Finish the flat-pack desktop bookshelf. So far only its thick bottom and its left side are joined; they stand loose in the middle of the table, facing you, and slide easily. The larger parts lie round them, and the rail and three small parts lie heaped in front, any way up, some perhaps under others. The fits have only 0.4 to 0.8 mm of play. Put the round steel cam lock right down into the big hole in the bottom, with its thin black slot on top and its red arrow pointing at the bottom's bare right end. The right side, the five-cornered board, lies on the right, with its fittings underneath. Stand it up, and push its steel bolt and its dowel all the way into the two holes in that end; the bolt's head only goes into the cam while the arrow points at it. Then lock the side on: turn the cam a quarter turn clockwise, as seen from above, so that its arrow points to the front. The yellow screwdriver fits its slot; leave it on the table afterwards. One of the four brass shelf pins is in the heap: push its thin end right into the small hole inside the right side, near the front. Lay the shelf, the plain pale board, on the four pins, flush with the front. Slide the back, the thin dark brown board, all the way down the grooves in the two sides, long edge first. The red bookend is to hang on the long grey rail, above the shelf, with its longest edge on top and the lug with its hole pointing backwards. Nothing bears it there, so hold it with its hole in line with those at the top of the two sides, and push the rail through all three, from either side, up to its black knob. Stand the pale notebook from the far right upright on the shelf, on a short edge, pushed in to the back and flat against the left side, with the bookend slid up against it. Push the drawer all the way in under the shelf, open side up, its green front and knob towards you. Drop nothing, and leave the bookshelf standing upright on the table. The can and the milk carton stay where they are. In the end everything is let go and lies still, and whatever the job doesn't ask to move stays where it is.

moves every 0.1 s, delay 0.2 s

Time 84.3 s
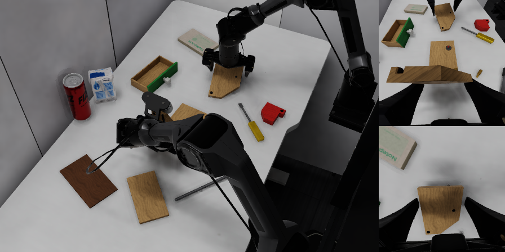C551 R532750509508595531597499476099 L487742441535575557586499448088

R497505499
R498504499
R499503499
R499501500
hold
hold
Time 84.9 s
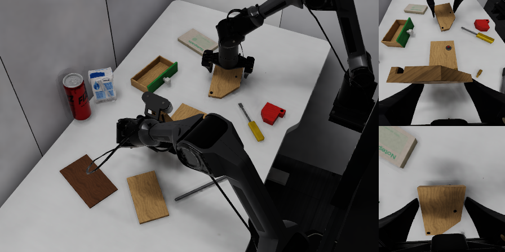C551 R531751509508595531597500476099 L487742441535575557586499448088

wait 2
R500500500500500500475
R500500500500500500475
R500500500500500500487
R500500500500500500487
R500500500499500500487
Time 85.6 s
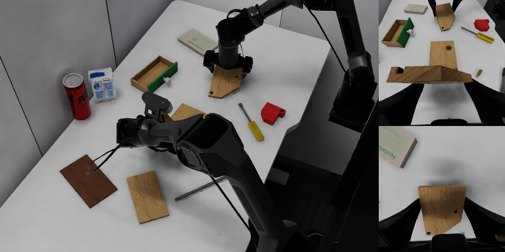C551 R531751509508595531597500476088 L487742441535575557586499448088

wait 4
R500490498
R500480497
R500479500500493500490
R499480503501486500490
R498486506501479501490
R499491507501476500490
R497493508502474501490
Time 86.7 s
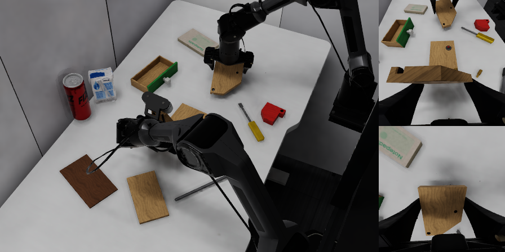C551 R532747510505595530599498490088 L487742441535575557586499448088

R495493508502473502490
R495494508502473503490
R495494507502473503490
R495495507502473502490
R495495507502473502490
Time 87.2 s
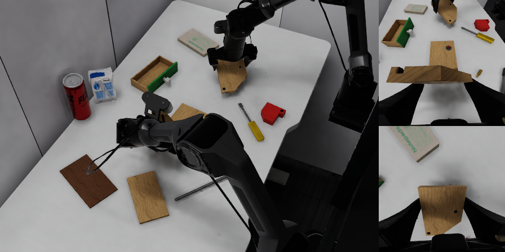C551 R532747513495595530598498522088 L487742441535575557586499448088

R495495508502473502490
R495495507501474502490
R495495506501474502490
R494495505501474503490
R494498503501479503490
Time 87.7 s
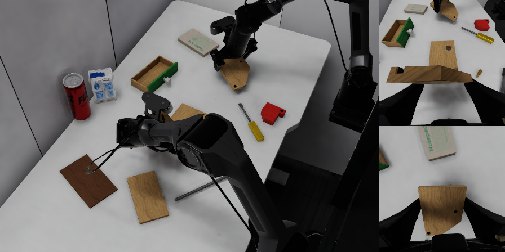C551 R531747517484595526581498558088 L487742441535575557586499448088

R494501502501484503490
R495502501500490503490
R495503500500494503490
R496505498500497502490
R496507498
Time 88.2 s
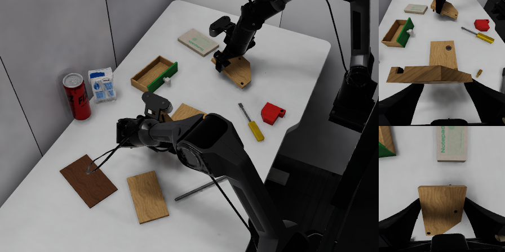C551 R531748518479595522570499572088 L487742441535575557586499448088

R497507498
R497504499
R496501499
R496500499
R497499499
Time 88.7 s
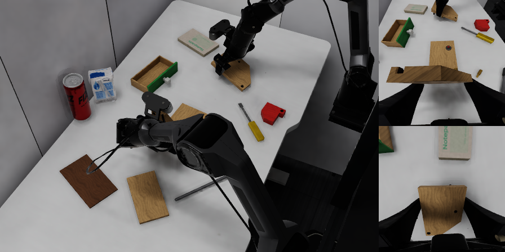C551 R531751518478595522569499572088 L487742441535575557586499448088

R497499499
R497499499
R498499499
hold
hold
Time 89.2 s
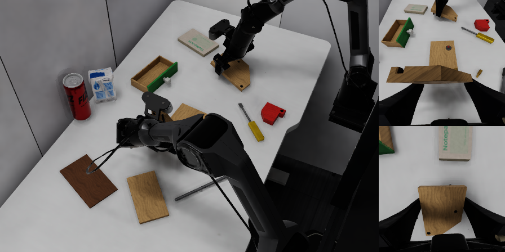C551 R530751518478595522569500572088 L487742441535575557586499448088

hold
R500500499500500500514
R500499500500500500512
R500499500500500500508
hold
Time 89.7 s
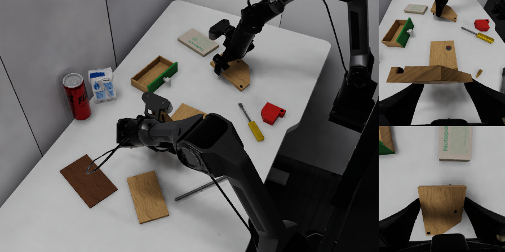C551 R530751518477595522569500572098 L487742441535575557586499448088

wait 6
R502489497
R503479495
R511475490498500503500
R517476486496500506500
R522484480494500512500
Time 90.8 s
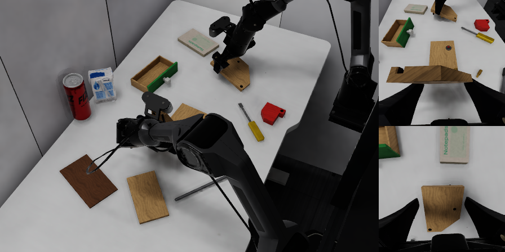C551 R531745517475594523569501572099 L487742441535575557586499448088

R521489477494500517500
R517492480496502520500
R513492484498503522500
R510492491502505522500
R509492497506506521500
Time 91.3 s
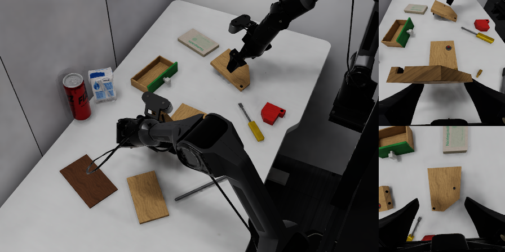C551 R540741507456589516567520572099 L487742441535575557586499448088

R509494505510508518500
R509495511514508515500
R509497517518509510500
R508499521520510507500
R502503519522507501500
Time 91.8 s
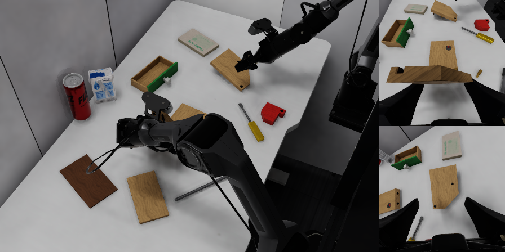C551 R544739508439573531567528568099 L487742441535575557586499448088

R497508516522505497500
R492509508517502495500
R490508503512500496500
R488506500509499497500
R489505500507499498500
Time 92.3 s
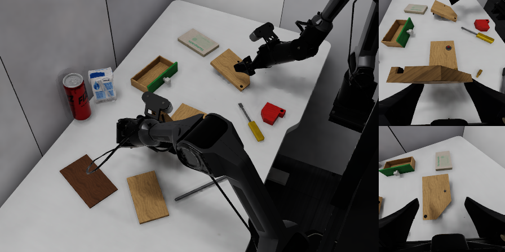C551 R543742512441564550571510570099 L487742441535575557586499448088

R490504500506500498500
R491504500505500498500
R492504500504500498500
R492504500504500498500
R493504501504500499500
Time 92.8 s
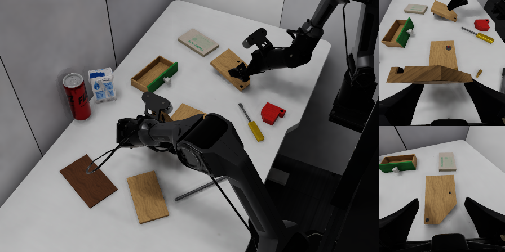C551 R539744510442562553569503572099 L487742441535575557586499448088

R496502502503500499500
R498501502
R498500502
R498500502
R498500502
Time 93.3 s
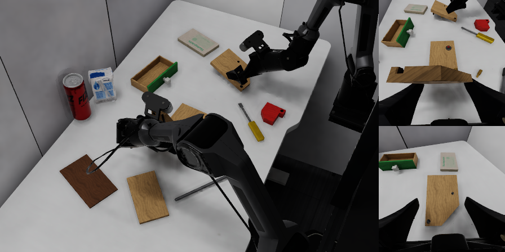C551 R538744510442562554568501573099 L487742441535575557586499448088

R499500502
hold
hold
hold
hold
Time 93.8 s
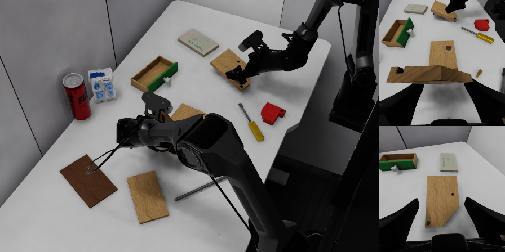C551 R538744510443561554569500573099 L487742441535575557586499448088

R496505506
R493509510
R492510511500501500500
R492509509
R493507508
R493506507
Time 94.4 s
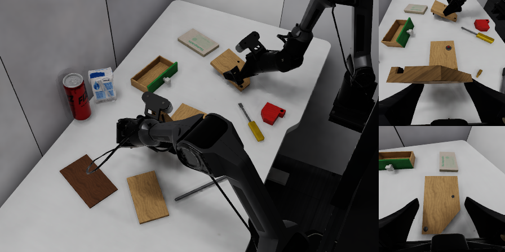C551 R536748513444562555569498572099 L487742441535575557586499448088

R494505506
R495503504
R496503504
R495503505
R495503505
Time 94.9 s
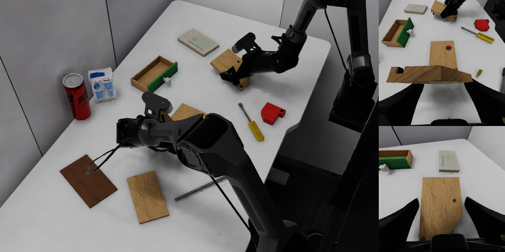C551 R534750515444562555569498572099 L487742441535575557586499448088

R496502503
R498501501
hold
hold
hold
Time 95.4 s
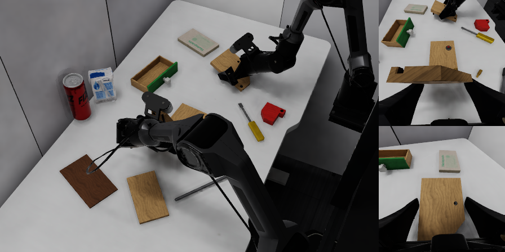C551 R533751516444562555569498572099 L487742441535575557586499448088

R499499500499500501475
R500499501499500500475
R500500501499500500487
R500499500500500500487
R500500499500500500487
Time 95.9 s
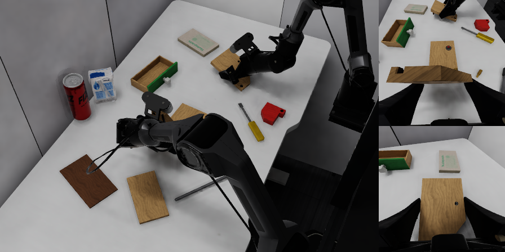C551 R533751517444561555570499572088 L487742441535575557586499448088

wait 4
R502491498
R504482496
R504480490493502502490
R505484485486504504490
R505490480481505505490
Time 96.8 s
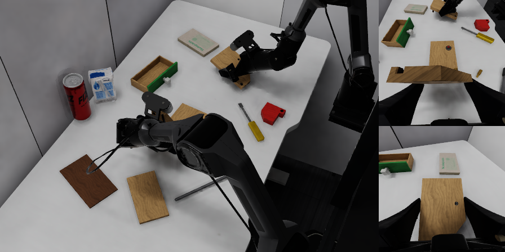C551 R532747516443561555570501571088 L487742441535575557586499448088

R505492477478506506490
R505492476477506506490
R504492476477507506490
R504492475476506506490
R503492475476506506490
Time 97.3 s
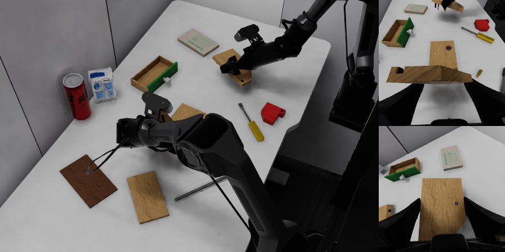C551 R533742507441570540574527561088 L487742441535575557586499448088

R502491474475506505490
R501491474476506504490
R500490475476506503490
R498489477476507503490
R496489477475507502490
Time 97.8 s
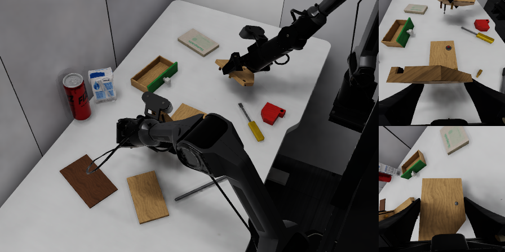C551 R534739496439577519577551539088 L487742441535575557586499448088

R495489477475506502490
R493490478475506501490
R492490479475507499490
R490492481475507498490
R489494483476506496490
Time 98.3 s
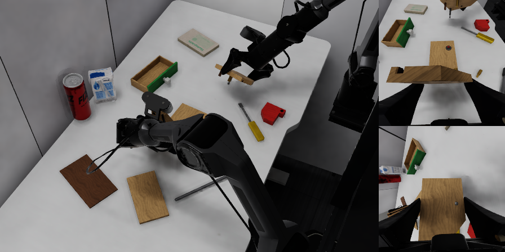C551 R532736488439579500578560514088 L487742441535575557586499448088

R488498485477505495490
R486500486475506494490
R485502487475505493490
R484503488475506492490
R483504489475505492490
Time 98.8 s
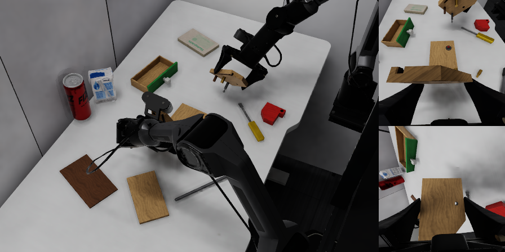C551 R527735483443580481582556488088 L487742441535575557586499448088

R483505490475506491490
R482506492475506491490
R482506493475506491490
R482507494475505491490
R483506494476504491490
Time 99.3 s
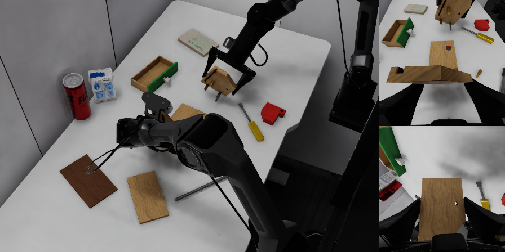C551 R519738481450577460586537465088 L487742441535575557586499448088

R489503494482503494490
R491502494483502495490
R491502495484502495490
R491501495484502495490
R494500495487502496490
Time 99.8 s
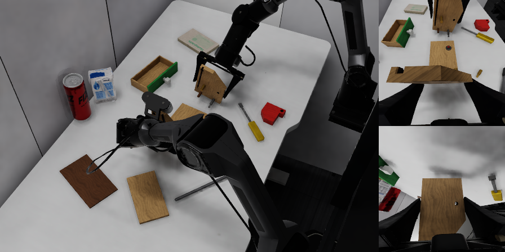C551 R514742480455571445587520455088 L487742441535575557586499448088

R495499495487501496490
R494499496487501496490
R493500496485501495490
R493500496485502495490
R496498496488501497490
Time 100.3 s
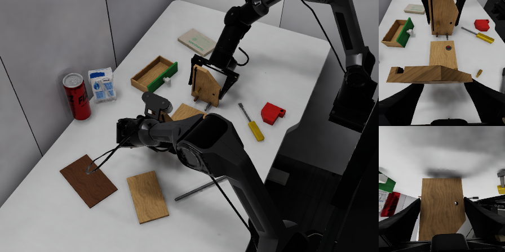C551 R511744480458565437586508450088 L487742441535575557586499448088

R499496496492501498490
R500496496495500499490
R500495496496500500490
R500495496496500500490
R500495496496499500490
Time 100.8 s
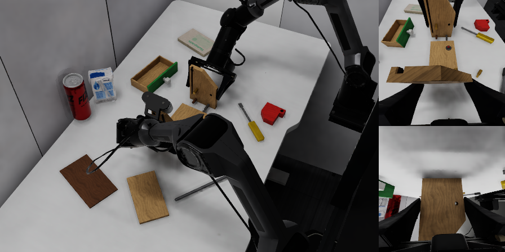C551 R510744480459562433586502448088 L487742441535575557586499448088

R500496496497499500490
R500498498
hold
hold
hold
